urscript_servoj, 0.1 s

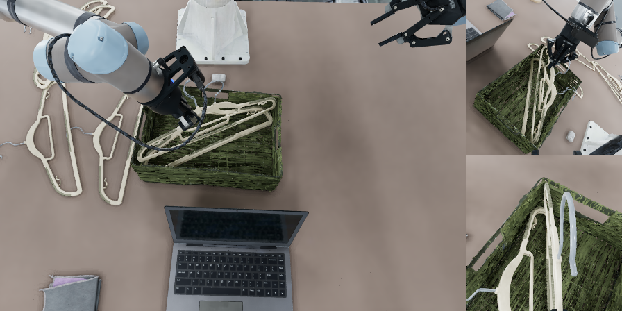R joints 42 -52 92 -69 136 -42, 465 -54 199, -13 43 -89, 91 40 6, 5. L joints -72 -107 -113 -133 -166 -32, 435 299 439, -8 -67 -74, -77 -43 47, 37. Camera 855 -11 824, -42 7 -91, 5 100 5
servoj([0.7329, -0.8998, 1.6108, -1.2036, 2.3654, -0.7262]) # right
rq_move(240) # right
servoj([-1.2622, -1.8625, -1.9658, -2.3275, -2.8911, -0.5524]) # left
rq_move(149) # left

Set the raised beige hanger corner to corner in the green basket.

servoj([0.6388, -1.0632, 1.6305, -0.8055, 2.1319, -0.6602]) # right
rq_move(255) # right
rq_move(150) # left
